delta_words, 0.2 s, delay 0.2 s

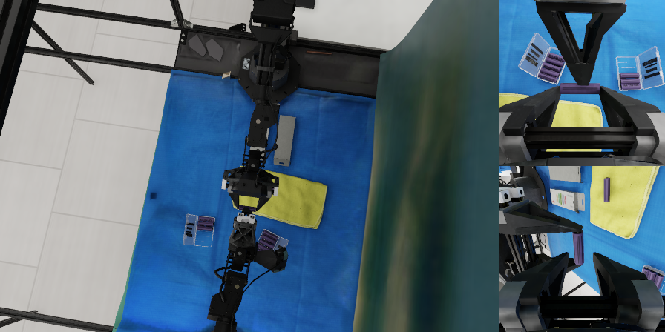R -11 1115 67, 12 66 74, -11 75 -65, 30. L -7 1125 98, -11 68 -73, -99 -2 14, 48. Camera 1302, 0 98 18, 100 0 0

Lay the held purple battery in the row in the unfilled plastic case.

R up 3 away 10 tipaway 1 close 1 L left 4 up 13 near 4 tipnear 2 cw 1 close 6
